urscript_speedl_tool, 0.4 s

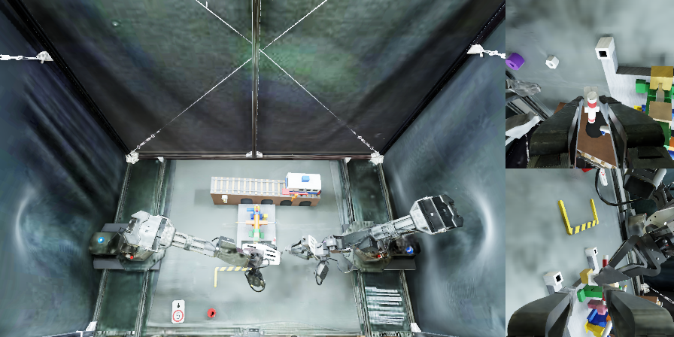R 143 1107 192, -88 47 -5, -46 -85 25, 26. L 79 1125 207, 46 84 28, -88 39 27, 14. Camera 1228, 0 90 44, 100 0 0

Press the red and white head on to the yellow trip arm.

speedl(in_tool([-0.018, 0.026, 0.009, 0.15, 0.02, -0.30]), a=5) # right
rq_move(145) # right
speedl(in_tool([-0.107, 0.030, -0.030, -0.24, -0.15, -0.02]), a=5) # left
rq_move(255) # left
